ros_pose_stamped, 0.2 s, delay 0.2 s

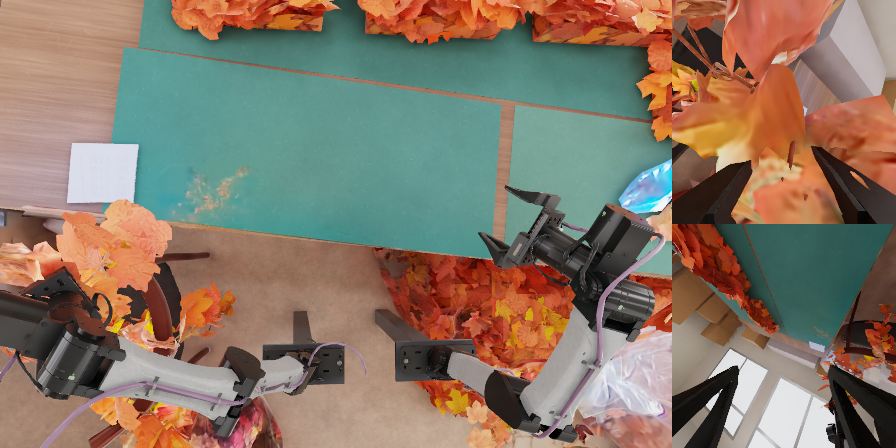R 350 -163 388, 55 50 -67, -84 31 -45, 89. L 225 591 352, 29 52 -80, 79 35 51, 42. Camera 295 197 1098, 5 -10 -99, 0 -100 10
right_pose: {position: {x: 0.3499, y: -0.1633, z: 0.3884}, orientation: {x: -0.589, y: 0.700, z: 0.017, w: 0.404}}
right_gripper: {position: 0.0892}
left_pose: {position: {x: 0.2253, y: 0.5915, z: 0.3516}, orientation: {x: -0.476, y: -0.821, z: -0.315, w: 0.009}}
left_gripper: {position: 0.0424}

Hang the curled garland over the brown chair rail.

right_pose: {position: {x: 0.3499, y: -0.1632, z: 0.3885}, orientation: {x: -0.589, y: 0.700, z: 0.016, w: 0.404}}
right_gripper: {position: 0.0896}
left_pose: {position: {x: 0.2198, y: 0.5952, z: 0.3080}, orientation: {x: -0.477, y: -0.823, z: -0.308, w: 0.006}}
left_gripper: {position: 0.0373}
